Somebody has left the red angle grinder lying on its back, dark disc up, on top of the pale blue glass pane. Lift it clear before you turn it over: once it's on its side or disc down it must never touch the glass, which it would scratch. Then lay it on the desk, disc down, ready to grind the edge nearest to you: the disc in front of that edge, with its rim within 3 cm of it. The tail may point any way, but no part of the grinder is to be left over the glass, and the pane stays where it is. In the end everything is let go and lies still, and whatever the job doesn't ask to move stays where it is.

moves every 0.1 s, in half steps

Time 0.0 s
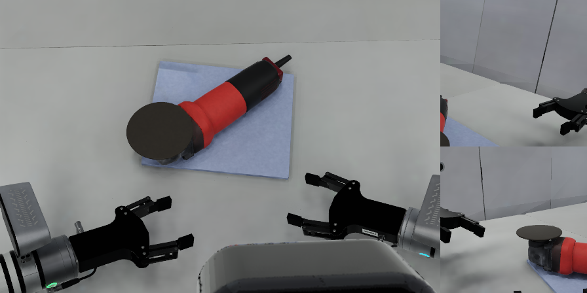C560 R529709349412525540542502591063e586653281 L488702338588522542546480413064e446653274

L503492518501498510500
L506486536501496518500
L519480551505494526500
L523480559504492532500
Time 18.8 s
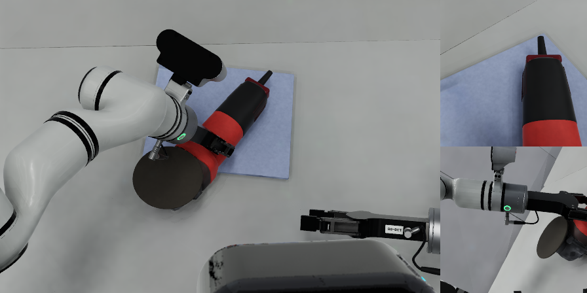C560 R530695335404522519528582549063e592653276 L498721381528588537580500440063e449631306

L498508500
L498504502500500500460
L498500502500500500460
L500500500500500500460
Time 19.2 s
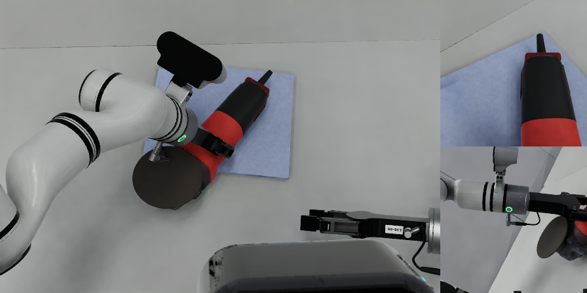C560 R530695335404522519528582549063e592653276 L498722381528588537580500440060e449631306

L500500500500500500460
L500500500500500500460
hold
L500492500
L500484498
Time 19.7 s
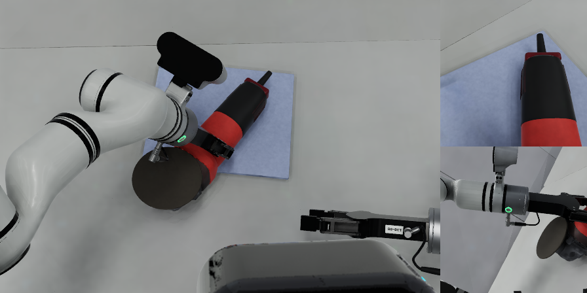C560 R530695335404522519528582549063e592653276 L498722380528589536580500440060e449631306

L500472498
L502460502
L506466508
L503482510
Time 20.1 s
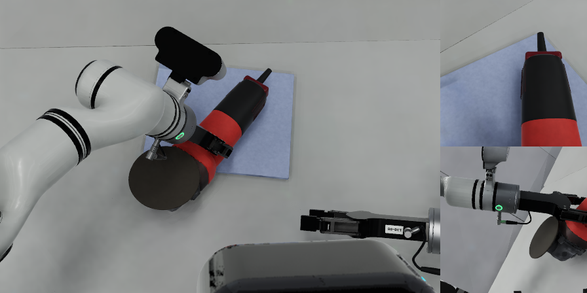C560 R530695335404522519528582549063e592653276 L497718379528589536580499440060e445631306

L503490510
L505490510
L507488510
L509488511
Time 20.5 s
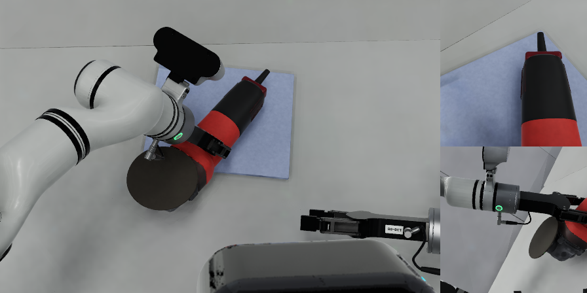C560 R530695335404522519528582549063e592653276 L497718379527589536580500440060e445631306

L510488509
L508492506
L504494504
hold
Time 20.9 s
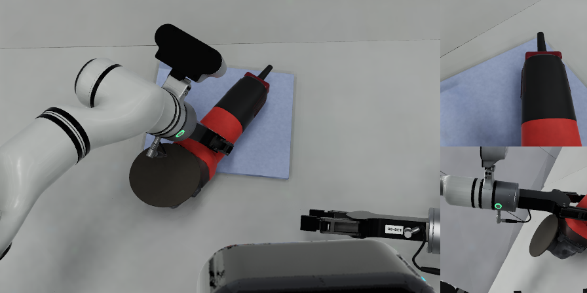C560 R530695335404522519528582549063e592653276 L498717380528589537580500440060e445631306

hold
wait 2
R500498498494500502500 L500490496
R502494496486500505500 L500478492
R502492494480502509500 L497464482
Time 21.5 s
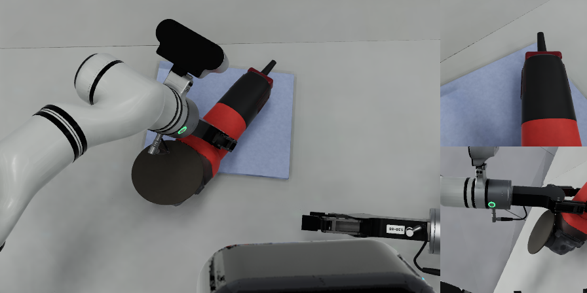C560 R530695334404520518526586543063e592652277 L499713379529588537580499440060e443630306

R502490492476502509500 L493456474
R502490492478502509500 L492448466506508498490
R502490494480500507500 L494446460512514497490
R502492496482500507500 L490454459512512497490
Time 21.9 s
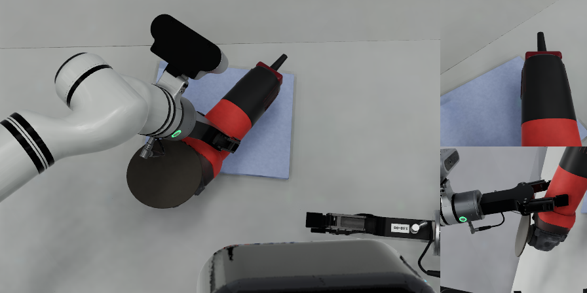C560 R530693333403518516522593529063e593652278 L500702373533586540577500436060e434629303

R502490498484502507500 L488458455514512497490
R502490496482502507500 L493454452516516495490e445518447
R500492496484500505500 L494460454514516493490e453518447
R502492496482500507500 L494462454516516491490
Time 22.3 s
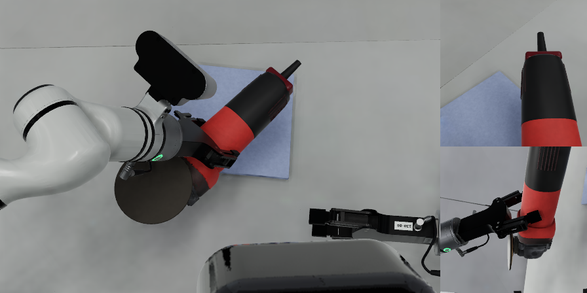C560 R531691332402515515517597515063e594651279 L500692362543579544568505427060e423632293

R500488496478502509500 L498458452520518491490
R500490498484502505500 L502466462516514491490
R500490498484502507500 L502470458518516491490
R500488496476502509500e512494507 L503464450523522489490
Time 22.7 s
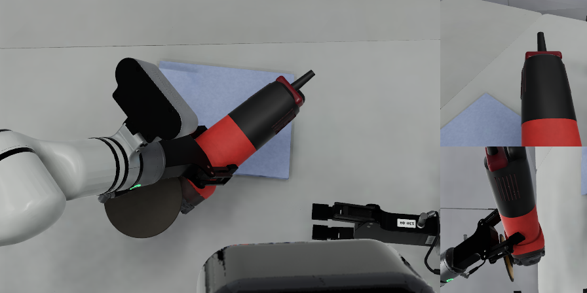C560 R531689331402512514512599500063e594651280 L501684354553569548557513419060e414632282

R500486496473500511500 L509460444525526485490
R504486500475502511500 L507464450525524485490e458488426
R500486498474502509500 L504470456525522485490e461476438
R498484498474502509500 L508472456523522483490
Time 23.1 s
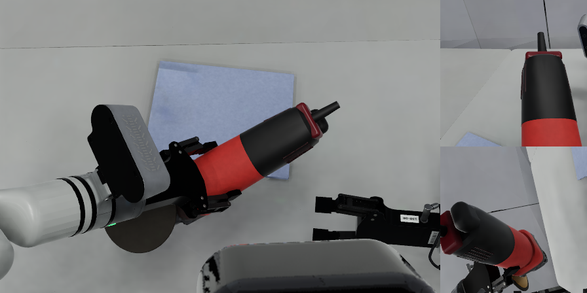C560 R531687331401508513506598483063e595650281 L502678344567557548543523413060e406629270

R498486498475502511500 L508472462523522483490
R496486498473502511500 L501472474525520485490
R494484500473502511500 L497472488527520487490
R494484502475502511500 L500458494537528486490e514424577
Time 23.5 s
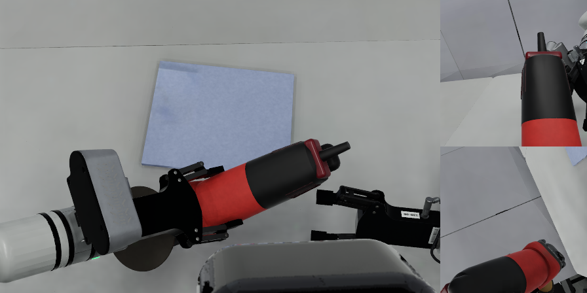C560 R531684331401504513499593464063e595650281 L504678335578545543533529410060e400608281

R492484502473502511500 L511454491541532484490e514480537
R492484502473502511500 L517468479535532484490
R490484503475502511500 L513484479527528485490
R488484503473502511500 L515482483529528485490
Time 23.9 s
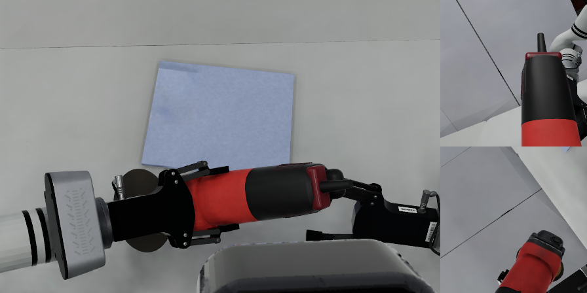C560 R529681331401500514492584446063e594650281 L504673333589529534517548414060e404606288

R484484505473502511500 L517480487527528481490e518550503
R482484505475502511500 L515484485527528481490e520558501
R482486507478502509500 L509490486523524485490
R482490507482502507500 L509492488517520487490
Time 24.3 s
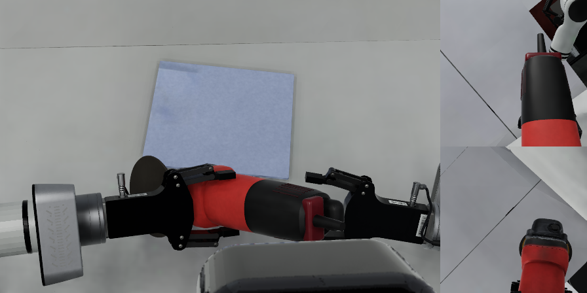C560 R526677332401495516485570431063e592652279 L506672330597515519505564423060e408616290

R486492507486502505500 L510486495515516487490e522540501
R488494505490502503500 L510488493509512490490e514536493
R490494505494502504500 L506490494507508490490
R490496503492500504500e504500498 L502492496506506492490
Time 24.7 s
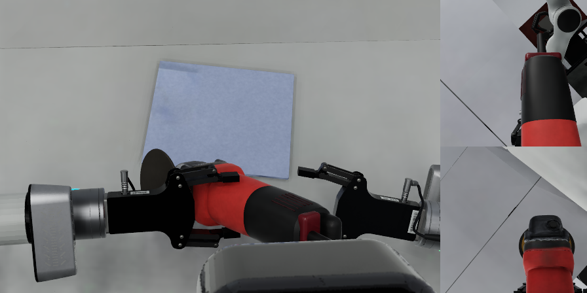C560 R523676333402494517483565426063e590653278 L506672330599510512502569428060e412621291

R488496505492500504500e504500498 L504488500509506490490
R492498508492502504500 L506484500509508490490
R496498504 L506488500504504492490
L506488498
